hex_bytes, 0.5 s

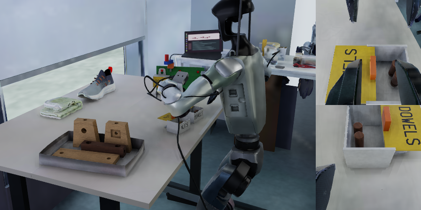R 182 486 1456, -53 53 -67, -80 -5 59, 73. L 117 457 1385, 52 47 71, 81 -1 -58, 24. Camera 549, 0 33 94, 100 0 0

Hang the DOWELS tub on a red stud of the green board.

8157D3816863824827259800800800800800800BA0
